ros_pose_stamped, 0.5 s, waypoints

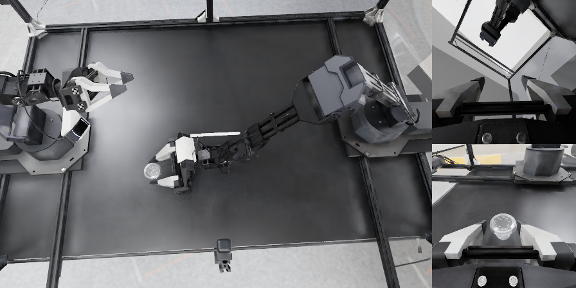R -110 173 25, -10 97 -23, 100 10 0, 53. L 12 183 294, 4 -100 2, 78 2 -63, 66. Camera -309 15 773, 34 -2 -94, -6 -100 0
right_pose: {position: {x: -0.1098, y: 0.1726, z: 0.0249}, orientation: {x: -0.527, y: -0.580, z: -0.415, w: 0.462}}
right_gripper: {position: 0.0534}
left_pose: {position: {x: 0.0117, y: 0.1831, z: 0.2937}, orientation: {x: 0.289, y: 0.638, z: -0.638, w: 0.319}}
left_gripper: {position: 0.0660}

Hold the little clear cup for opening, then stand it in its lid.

right_pose: {position: {x: -0.1047, y: 0.1722, z: 0.0145}, orientation: {x: -0.533, y: -0.581, z: -0.414, w: 0.455}}
right_gripper: {position: 0.0431}
left_pose: {position: {x: 0.0117, y: 0.1831, z: 0.2939}, orientation: {x: 0.289, y: 0.638, z: -0.638, w: 0.319}}
